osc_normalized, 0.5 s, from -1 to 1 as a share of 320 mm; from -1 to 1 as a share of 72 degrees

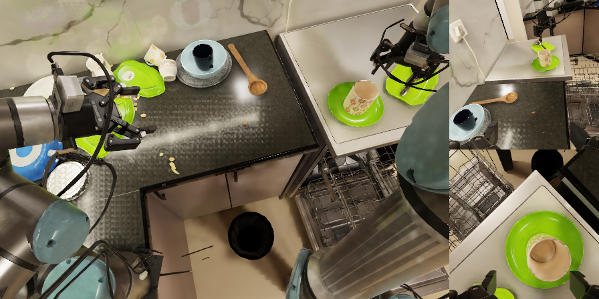R 611 -394 163, 0 0 -100, 41 91 0, 88. L 349 209 338, 53 -61 -59, -83 -50 -24, 88. Camera 77 -10 771, 41 10 -91, 11 -99 -6

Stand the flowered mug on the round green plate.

[0.000, 0.000, 0.000, 0.000, 0.000, 0.000, -1.00, 0.000, 0.000, 0.000, 0.000, 0.000, 0.000, -1.00]
